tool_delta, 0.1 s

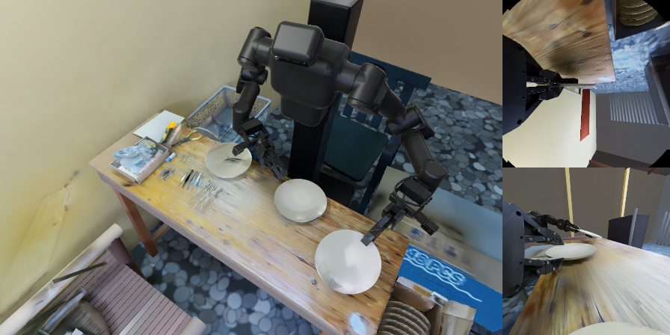R 122 978 814, 52 33 -79, -19 94 27, 33. L 374 932 496, -74 33 -59, -26 -95 -20, 7. Camera 1343, 0 75 66, 100 0 0

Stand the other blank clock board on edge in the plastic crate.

R498508501499500500499 L500500500500500500493
